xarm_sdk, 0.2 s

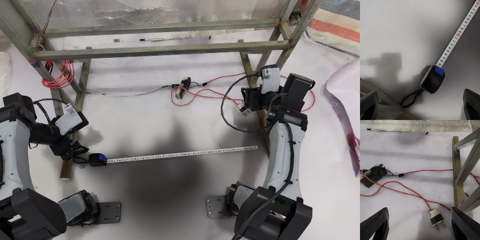R 338 -320 229, 83 17 -53, 18 -98 -3, 65. L 212 267 164, 23 -37 -90, -80 -59 4, 87. Camera -86 -48 826, 47 -3 -88, -6 -100 0
right.set_servo_cartesian([337.6, -320.0, 228.6, -176.5, -58.3, 7.4])
right.set_gripper_position(567)
left.set_servo_cartesian([211.8, 266.7, 163.9, 177.3, -25.7, -52.3])
left.set_gripper_position(755)

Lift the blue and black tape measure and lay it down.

right.set_servo_cartesian([345.6, -315.1, 222.6, -174.5, -65.6, 10.6])
right.set_gripper_position(507)
left.set_servo_cartesian([201.6, 258.4, 136.8, 179.3, -27.6, -67.7])
left.set_gripper_position(751)
